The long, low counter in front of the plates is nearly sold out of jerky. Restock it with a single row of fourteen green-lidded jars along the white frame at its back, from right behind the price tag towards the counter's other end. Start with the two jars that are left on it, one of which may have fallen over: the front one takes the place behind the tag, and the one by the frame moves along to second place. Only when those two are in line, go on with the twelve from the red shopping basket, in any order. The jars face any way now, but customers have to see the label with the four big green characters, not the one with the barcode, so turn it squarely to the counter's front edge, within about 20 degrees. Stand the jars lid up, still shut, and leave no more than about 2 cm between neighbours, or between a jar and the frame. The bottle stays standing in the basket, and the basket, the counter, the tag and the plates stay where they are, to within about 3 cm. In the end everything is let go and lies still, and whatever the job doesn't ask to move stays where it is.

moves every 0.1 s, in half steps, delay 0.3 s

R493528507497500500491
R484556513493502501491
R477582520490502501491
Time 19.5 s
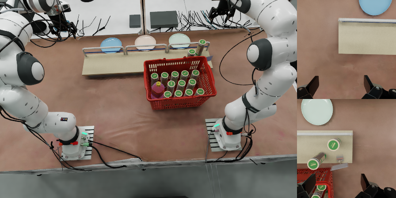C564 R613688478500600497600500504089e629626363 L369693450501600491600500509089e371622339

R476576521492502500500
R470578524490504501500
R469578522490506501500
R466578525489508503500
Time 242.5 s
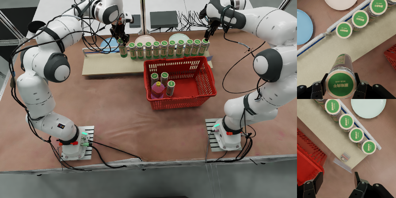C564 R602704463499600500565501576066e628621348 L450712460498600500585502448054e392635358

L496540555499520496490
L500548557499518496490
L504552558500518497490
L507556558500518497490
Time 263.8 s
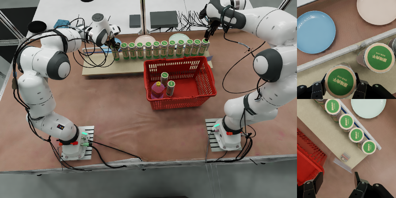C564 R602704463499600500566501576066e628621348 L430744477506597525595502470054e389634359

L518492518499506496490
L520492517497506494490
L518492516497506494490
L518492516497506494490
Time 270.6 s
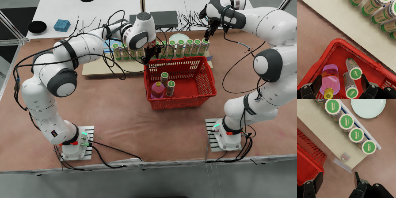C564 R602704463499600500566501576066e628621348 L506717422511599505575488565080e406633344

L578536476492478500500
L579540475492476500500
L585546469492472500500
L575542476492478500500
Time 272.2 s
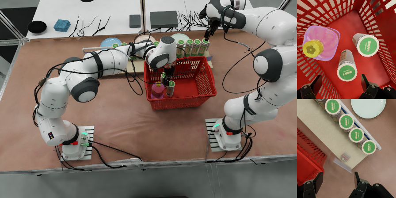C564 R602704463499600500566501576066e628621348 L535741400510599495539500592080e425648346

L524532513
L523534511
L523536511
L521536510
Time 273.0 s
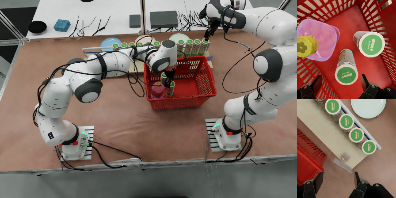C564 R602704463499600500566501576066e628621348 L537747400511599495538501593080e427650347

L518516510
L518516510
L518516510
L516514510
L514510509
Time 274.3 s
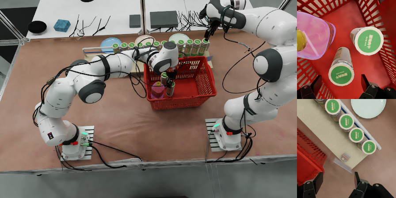C564 R602704463499600500566501576066e628621348 L540750401512599496537499593080e429654348

L494498497
L494498497
L494498497
L496498499
L496498499
L496498499
L499506499
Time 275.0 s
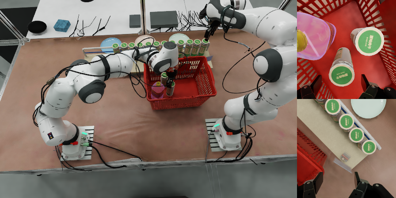C564 R602704463499600500566501576066e628621348 L540750401512599496537500593080e429654348

L500516500
L500528500
L501536501
L503542503
L506538503
L508536506
L510534504
L510532504
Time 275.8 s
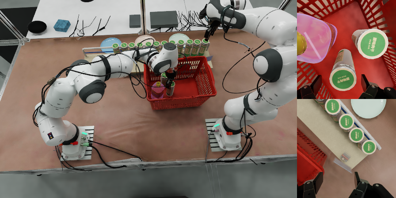C564 R602704463499600500566501576066e628621348 L539753401510599495537501593080e429655348

L510530504
L508526503
L507522501
L507518501503500497460
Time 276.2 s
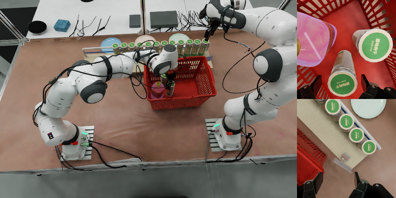C564 R602704463499600500566501576066e628621348 L539756401510599495537501593080e430656349

L507516501503500497460
L507514504503500497460
L507512504503500497460
L506514503501500499460
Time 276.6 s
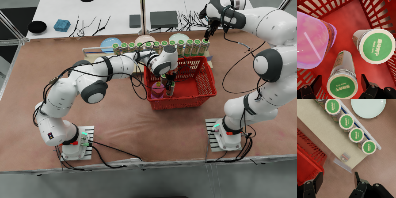C564 R602704463499600500566501576066e628621348 L539758401510599495537501593072e430656349

L506514503501500499460
L506514503501500499460
L506514503
L506514503
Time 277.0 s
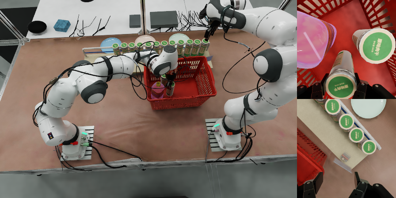C564 R602704463499600500566501576066e628621348 L539758401510599495537501593054e430656349

L504514501
L503514503
L503514503
L503514503
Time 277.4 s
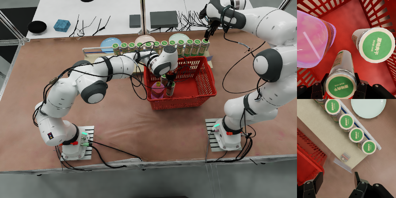C564 R602704463499600500566501576066e628621348 L540758401511599495537500593054e430656349

L503514503
L500514503
L500514503
L500514503
L500514503
L500514503
L500514503
L500514503
L500514503
L500514503
L500514503
L500498503
L500482503
L500448503500504500490
L500414503500506500490
L500368503500516500490
L494330500499526501490
L490354499499524501490
L487348499499532501490
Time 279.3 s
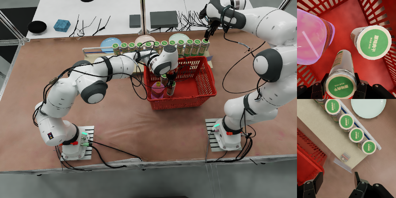C564 R602704463499600500565501576066e628621348 L541756401512599496537500593054e430656349

L486348500499540501490
L482346504497546503490
L477342508499546501490
L456348521499546501490
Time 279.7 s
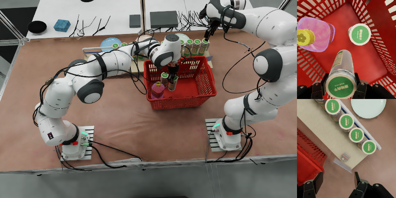C564 R602704463499600500565501576066e628621348 L541735401511599495547499588054e428653347

L436358532500548500490
L406372545500550503490
L381378550500552503490
L401408539500538503490
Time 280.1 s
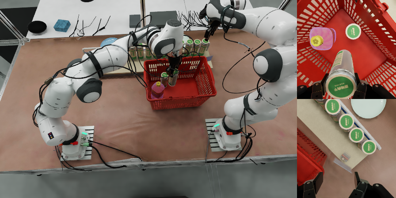C564 R602704463499600500565501576066e628621348 L539716400510599491565500576054e427652348

L404422533501534501490
L407436525501532501490
L399442521501536504490
L409450514500528506490
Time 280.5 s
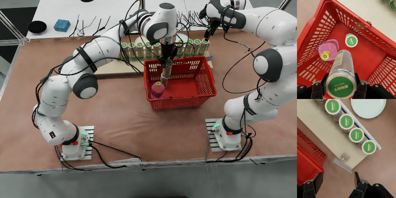C564 R602704463499600500565501576066e628621348 L529703406508599489578500563054e423649351

L402450515500530506490
L397450518501532504490
L387450522501536504490
L402456515501528504490
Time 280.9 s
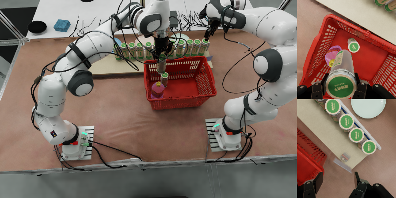C564 R602704463499600500565501576066e628621348 L519697412507599488586500551054e418645352

L397456515501528504490
L394458515501530504490
L385460518501534504490
L400464512501528507490
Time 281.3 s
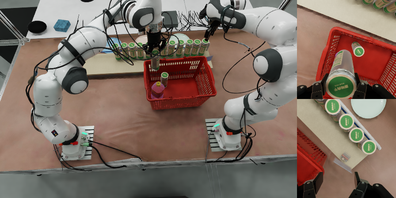C564 R602704463499600500565501576066e628621348 L509694416506599488591499541054e414642352

L395466516501530507490
L392468516503532506490
L385468524503536506490
L398470516503530506490
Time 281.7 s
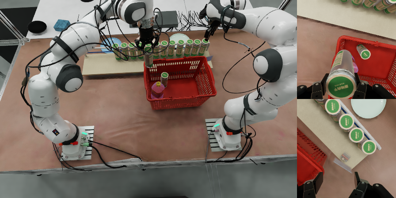C564 R602704463499600500565501576066e628621348 L497691421505599487596499528054e408638351

L394470518503530506490
L391472518503532506490
L384474522501536507490
L395476516501530507490
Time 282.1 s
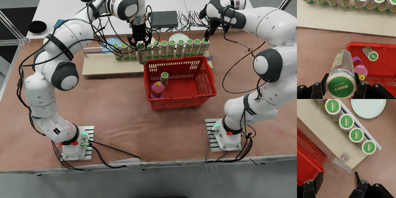C564 R602704463499600500565501576066e628621348 L486690426503599486599499515054e403635351

L394478518501530507490
L392480519503532506490
L385482524503534506490
L401480517503528506490
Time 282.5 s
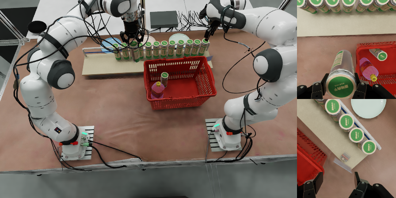C564 R602704463499600500565501576066e628621348 L475690431502599486600499502054e399633351

L401484519503528506490
L399488521503532506490
L394492526503536506490
L412488519503528506490
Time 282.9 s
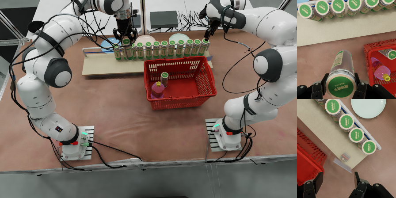C564 R602704463499600500565501576066e628621348 L465691436500599486600499491054e396632351

L411492524503528503490
L409494525504530504490
L399500532504534504490
L414496521504528504490
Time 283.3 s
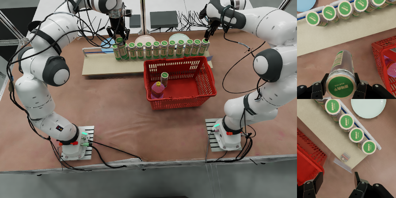C564 R602704463499600500565501576066e628621348 L453693441498599486597499477054e393631352

L414500524504530504490
L414504526503532506490
L408510532503536506490
L424504522501528504490
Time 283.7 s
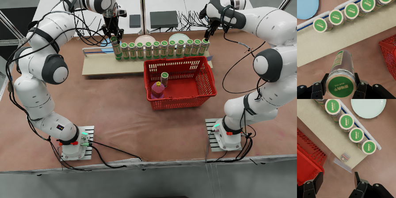C564 R602704463499600500565501576066e628621348 L444696447497599487594499466054e391631353

L426512528501528504490
L428520532501532504490
L423528542503536506490
L435522534503530506490
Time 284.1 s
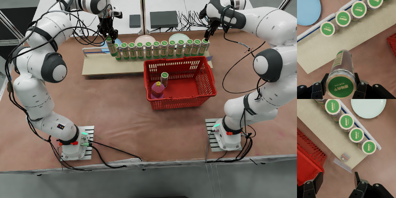C564 R602704463499600500565501576066e628621348 L433700453495599488589499454054e389631354

L440530536501530504490
L443538539501532504490
L440546545501534504490
L449536537500530506490
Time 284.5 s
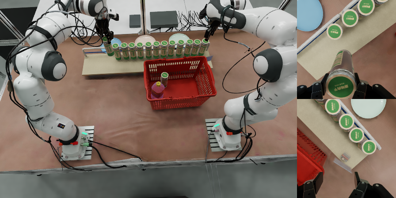C564 R602704463499600500565501576066e628621348 L425706458494599489582499443054e387632356

L455542537500530506490
L462546538500532506490
L464554544501534504490
L469540534501528504490
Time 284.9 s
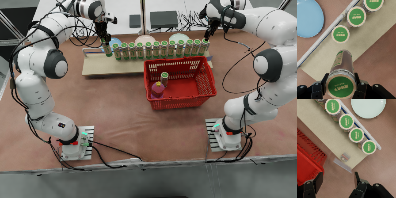C564 R602704463499600500565501576066e628621348 L419715465493599490574499433054e387634360

L474546534500524506490
L480546534500522506490
L484548535500522506490
L487544535501520504490
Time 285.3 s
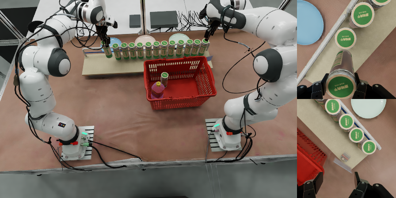C564 R602704463499600500565501576066e628621348 L417726470492599491565499424054e387638364

L490534532501518504490
L493522530501514504490
L493510527501512504490
L493500524500510503490
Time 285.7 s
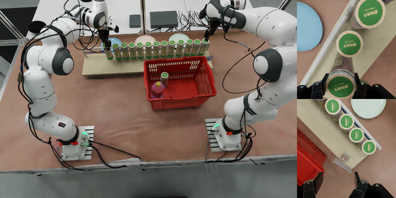C564 R602704463499600500565501576066e628621348 L416735473490599492561499420054e388641368

L493496521500510503490
L493488518500510503490
L493488518501508504490
L493490518501508504490
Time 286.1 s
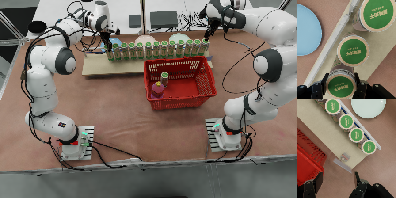C564 R602704463499600500565501576066e628621348 L417742476490599492558499419054e389645371

L491488517501508504490
L493490516500508503490
L493490516500508503490
L493490516500508503490
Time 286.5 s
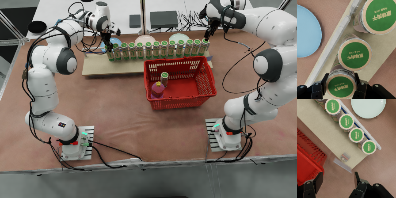C564 R602704463499600500565501576066e628621348 L417744477490599492558499418054e389646372

L491490514500508503490
L491490514500508503490
L490490513500508503490
L490490513500508503490
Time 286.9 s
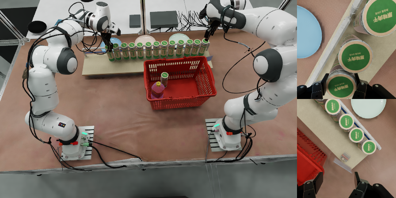C564 R602704463499600500565501576066e628621348 L418744477490599493558500418054e389646372

L490490513500508503490
L491490511500506503490
L491490506
L494490500
L496490496
L500490494
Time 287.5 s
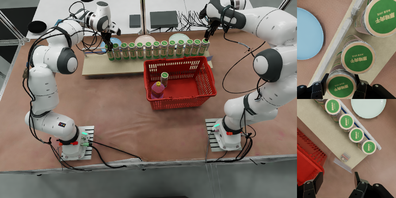C564 R602704463499600500565501576066e628621348 L417744479489599494555501417054e389647373

L500494494
L501496496
L500498494
L499498496
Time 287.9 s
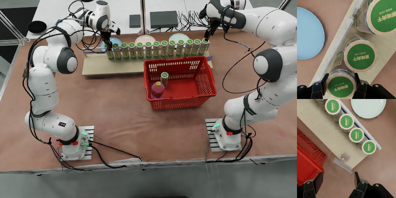C564 R602704463499600500565501576066e628621348 L417743480489599493555500416054e389648374

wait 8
L499498496500500500516
L499500496500500500516
L499500496500500500516
L500502497500500500513
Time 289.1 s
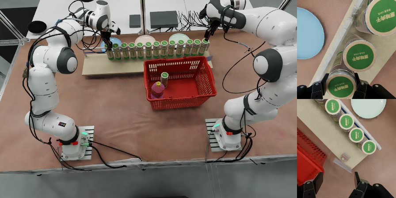C564 R602704463499600500565501576066e628621348 L417743480489599493555500416054e389647374

hold
L500506500
L500506500
L501504501
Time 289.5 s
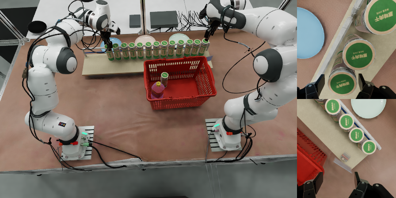C564 R602704463499600500565501576066e628621348 L417742479489599493555500416070e389647373

L501502504
L501502504
L501502504
L501476504
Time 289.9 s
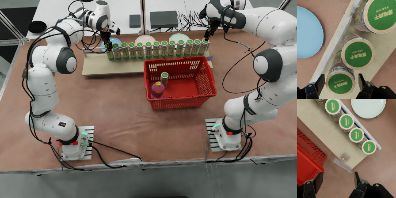C564 R602704463499600500565501576066e628621348 L416743479489599493555500416070e389647373

L503452506
L517430497501498499500
L530414487
L564408468503496497506
L595408451504492493506
L606424443506490492506
L605442438503490492500
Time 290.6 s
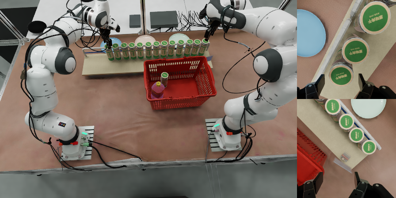C564 R602704463499600500565501576066e628621348 L418735478489599494554502416070e389644371

L594458438501490490500
L567474451499490490500
L565480452499490490500
L568478452499490490500
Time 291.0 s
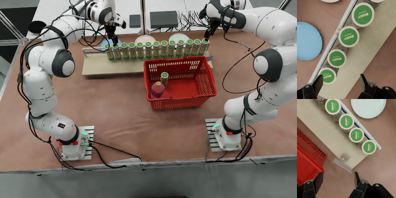C564 R602704463499600500565501576066e628621348 L432723473490600499556505417076e391640365

L581476448501490490500
L569480456501492490500
L574480455501492490500
L575480454501490490500
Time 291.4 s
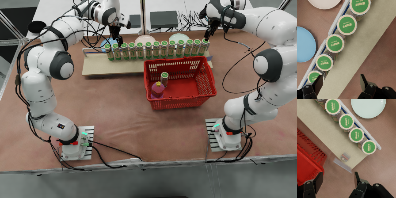C564 R602704463499600500565501576066e628621348 L442719467492600500558504419076e393637361

L585478449503490489500
L571484458501490490500
L575484457503490489500
L577484455501490487500
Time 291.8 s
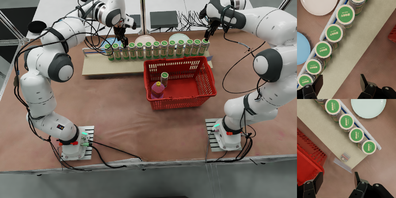C564 R602704463499600500565501576066e628621348 L452716461494600502560505420076e394636358

L586484451501490487500
L571486458500492489500
L575488457501492490500
L578490454501490490500
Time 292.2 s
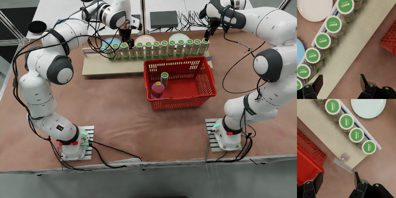C564 R602704463499600500565501576066e628621348 L462714456497600504562505422076e396635356

L586490451503490489500
L569492459501492490500
L571492458501492490500
L574494458501492490500
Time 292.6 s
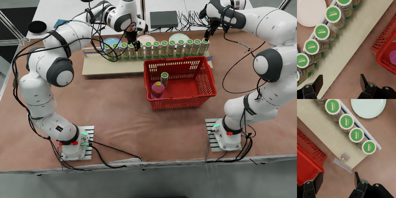C564 R602704463499600500565501576066e628621348 L471712451499600506563505423076e398634354

L582494452501490490500
L569496459500492492500
L575500459501492490500
L578504462503490492500
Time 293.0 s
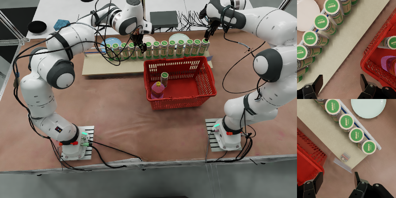C564 R602704463499600500565501576066e628621348 L483711444503600508565505424076e400634352

L586506459503490492500
L571508469501492493500
L574516472501492493500
L578522476504492493500
